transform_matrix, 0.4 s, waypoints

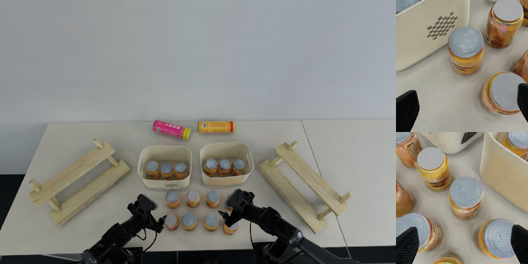R 178 -131 166, 47 45 -76, 70 -72 1, 91. L 164 175 156, 51 -37 -77, -59 -81 -1, 92. Camera -84 21 1085, 57 -3 -82, -4 -100 1
right matrix: 0.542 0.698 0.468 0.178 0.535 -0.716 0.449 -0.131 0.648 0.007 -0.762 0.166; gripper: 0.091
left matrix: 0.621 -0.592 0.514 0.164 -0.460 -0.806 -0.373 0.175 0.635 -0.005 -0.773 0.156; gripper: 0.092

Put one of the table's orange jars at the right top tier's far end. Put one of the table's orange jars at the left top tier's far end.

right matrix: 0.491 0.827 0.273 0.152 0.726 -0.562 0.396 -0.093 0.481 0.004 -0.877 0.141; gripper: 0.090
left matrix: 0.621 -0.690 0.372 0.149 -0.595 -0.724 -0.350 0.146 0.510 -0.004 -0.860 0.143; gripper: 0.090
